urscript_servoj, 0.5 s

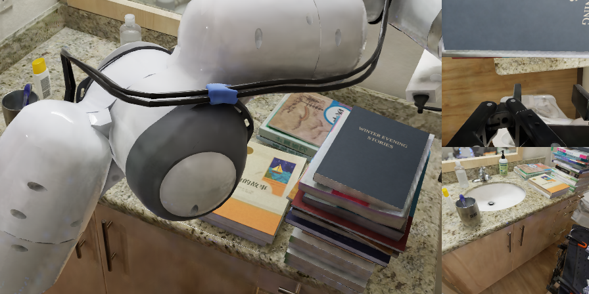R joints -61 32 -14 -65 6 99 50, 680 245 277, 4 -1 -100, 56 83 1, 60. Camera 210 -266 813, 13 72 -68, 99 -10 8
servoj([-1.0563, 0.5570, -0.2389, -1.1322, 0.0985, 1.7244, 0.8732])
rq_move(82)

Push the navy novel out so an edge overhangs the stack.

servoj([-1.0400, 0.5155, -0.2410, -1.2036, 0.1149, 1.7201, 0.8774])
